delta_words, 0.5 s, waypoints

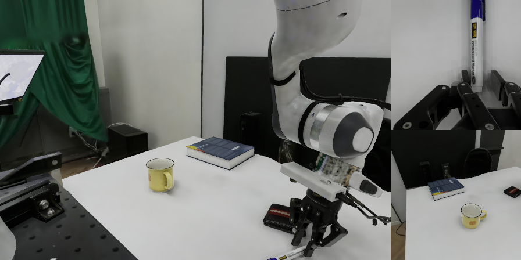R 247 423 481, -33 93 -15, -41 0 91, 34. Camera 441, 0 28 96, 100 0 0

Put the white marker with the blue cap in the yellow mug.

R right 1 down 1 near 2 tipaway 0 close 8
